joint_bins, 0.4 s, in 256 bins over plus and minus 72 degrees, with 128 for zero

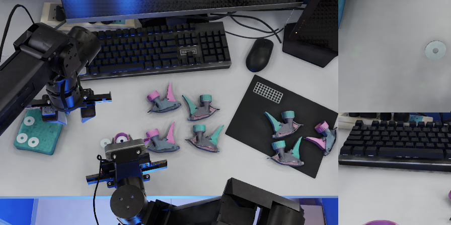R joints 68 111 41 58 55 8, 292 27 100, 97 19 -16, 20 -98 2, 31. L joints -29 112 107 -84 -1 -36, 329 130 140, -3 2 -100, 12 -99 -2, 32. Camera -8 -12 870, 43 -8 -90, -3 -100 7

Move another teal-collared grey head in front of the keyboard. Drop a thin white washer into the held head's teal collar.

118 94 128 53 99 163 51 155 127 113 144 129 156 93
